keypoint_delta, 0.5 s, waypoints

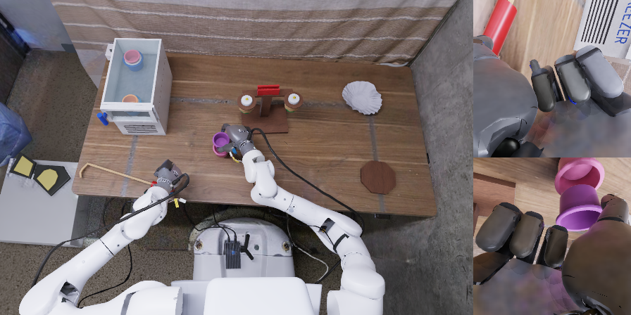R -41 1122 522, -40 91 11, -24 1 -97, 64, tips -57 -128 234, -59 -205 235, -22 -142 136, 2 -144 130, 17 -149 127. L -263 1153 364, -61 78 14, 24 2 97, 58, tips -78 136 216, -79 207 217, -40 149 120, -16 154 117, 1 158 112. Camera 1221, 1 93 38, 100 -1 0

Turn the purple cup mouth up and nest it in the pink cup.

R500500500496500482504499518 L504527489464463508461458518
